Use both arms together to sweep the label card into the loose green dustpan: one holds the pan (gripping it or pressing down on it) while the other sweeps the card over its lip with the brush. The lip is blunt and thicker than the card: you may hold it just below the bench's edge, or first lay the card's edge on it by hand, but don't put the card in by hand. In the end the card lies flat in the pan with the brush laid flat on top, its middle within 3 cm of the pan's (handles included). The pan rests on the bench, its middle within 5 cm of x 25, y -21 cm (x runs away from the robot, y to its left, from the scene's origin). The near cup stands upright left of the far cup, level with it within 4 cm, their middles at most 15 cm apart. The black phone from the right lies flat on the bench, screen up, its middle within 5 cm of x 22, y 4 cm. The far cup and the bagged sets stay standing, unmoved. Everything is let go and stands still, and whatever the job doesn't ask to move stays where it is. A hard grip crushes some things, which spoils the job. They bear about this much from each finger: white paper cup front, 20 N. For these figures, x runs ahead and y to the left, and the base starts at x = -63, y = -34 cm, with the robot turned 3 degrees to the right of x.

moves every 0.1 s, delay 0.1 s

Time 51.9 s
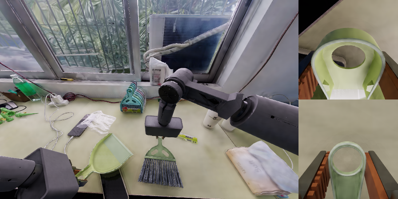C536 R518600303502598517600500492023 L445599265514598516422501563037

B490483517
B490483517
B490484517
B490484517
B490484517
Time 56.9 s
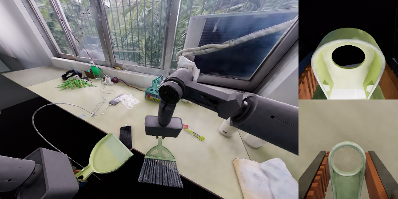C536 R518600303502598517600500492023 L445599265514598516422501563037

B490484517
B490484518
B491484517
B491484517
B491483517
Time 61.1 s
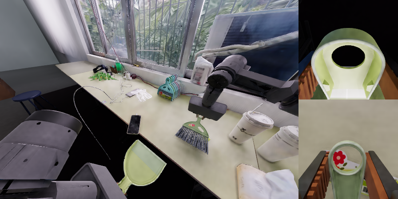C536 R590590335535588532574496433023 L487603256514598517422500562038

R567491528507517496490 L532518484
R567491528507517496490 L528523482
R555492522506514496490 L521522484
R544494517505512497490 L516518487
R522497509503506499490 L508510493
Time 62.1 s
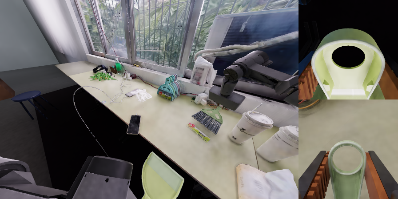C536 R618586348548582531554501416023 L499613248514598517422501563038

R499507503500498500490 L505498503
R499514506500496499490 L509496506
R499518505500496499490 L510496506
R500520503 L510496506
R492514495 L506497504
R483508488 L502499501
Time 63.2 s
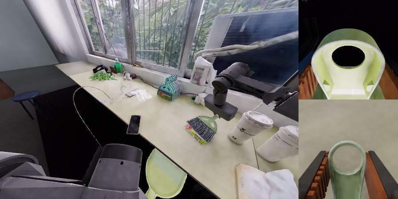C536 R609595333554582520534500406023 L503612251514598517422500563038

R473501478500510500490
R468501487500503500490
R466500494499497500490
R465500501500490500490
R465501507500486500490
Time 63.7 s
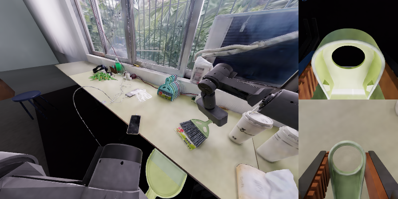C536 R594595328554582519534500406023 L503612251514598517422500563038

R466501510500483500490
R465500511500480500490
R466500510500479500490
R467500509500480500490
R468500505500482500490
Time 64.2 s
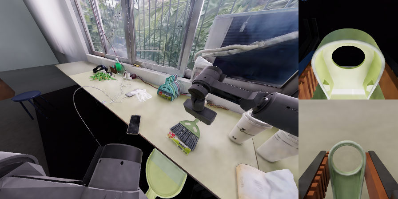C536 R576596333544582537565499424023 L503612251514598517422500563038

R468500501501483500490
R474500495500488500490
R480501491500494500490
R490500494
R497500498
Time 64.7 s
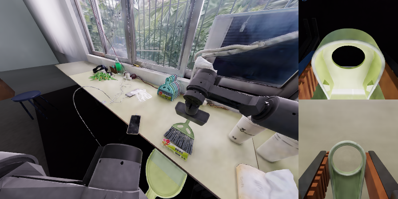C536 R564596331536582545578500438023 L503612251514598517422500563038

hold
hold
R495500494
R490500489
R486501484
R483501480
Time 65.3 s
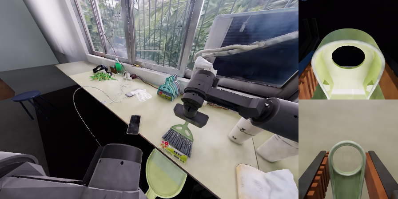C536 R561596327536582544578500437023 L503612251514598517422500563038

R482500479
R483500480
R485500481
R486500482
R487499485
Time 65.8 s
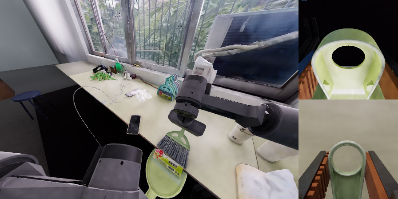C536 R553597316536582544578500437023 L503612251514598517422500563038

R489499488
R497494498
R506488507
R511483513
R512480515
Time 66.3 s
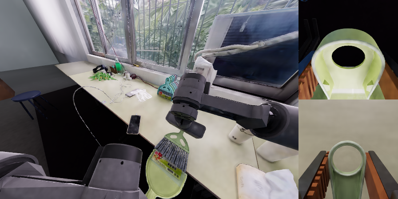C536 R552592316536582545578499438023 L503612251514598516422501563038

R510482513
R508486511
R505493506
R502498501
hold
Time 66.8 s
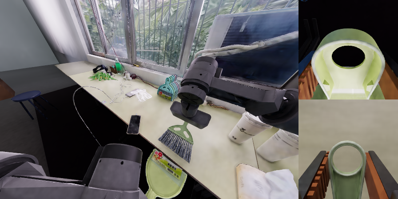C536 R556587320536582545578499438023 L503612251514598516422501563038

hold
hold
R510499507498500502490 L499498498
R519498513496500503490 L497495496
R531497519495501504490 L497488497501500500490
R537497523494500506490 L498483499503500499490
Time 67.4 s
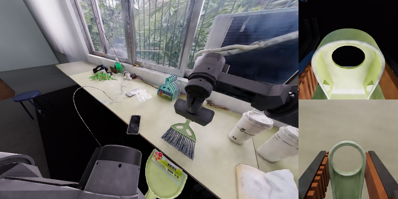C536 R562586325533585540579499438023 L502609250514598517422500563038

R541497525494501506490 L501484510507501495490
R541496524494501506490 L503487520510502493490
R532497519494501505490 L505490531513503491490
R526498516496501504490 L506493538515505489490
R513499508 L506494540516505488490
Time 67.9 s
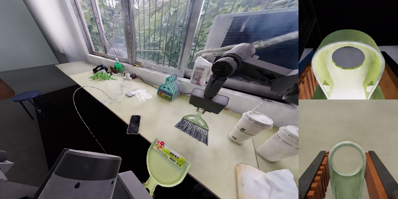C536 R581585336525592531578500438023 L504603262528589535425498566038

R504499502 L506494540516504488490
L506494540516504488490
L505494539515504489490
L502497523509503494490
L500500507503501498490
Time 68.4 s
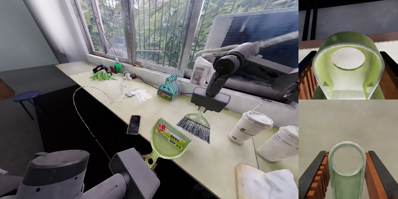C536 R582584337524592531578500438023 L507600281546571553429493570038

L500500500499500501490
L500500500497500502490
L500502499489500508490
L499504499483499514490
L499504498481499516490
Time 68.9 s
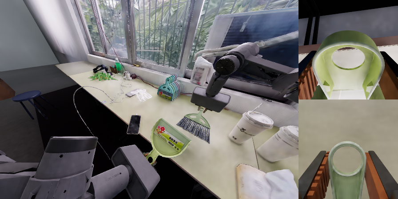C536 R582584337524592531578500438023 L507602281538582542430496572038

L500504497480500516490
L501503497483499512490
L501502497487499510490
L500501498493500506490
hold
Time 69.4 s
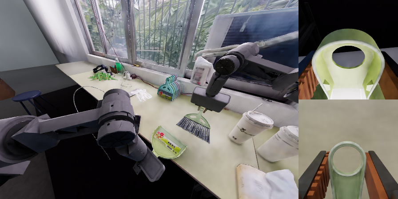C536 R582584337524592531578500438023 L507603280519596518431500572038

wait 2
B505499499
B510499498
B515498497
B518498497
B519498496
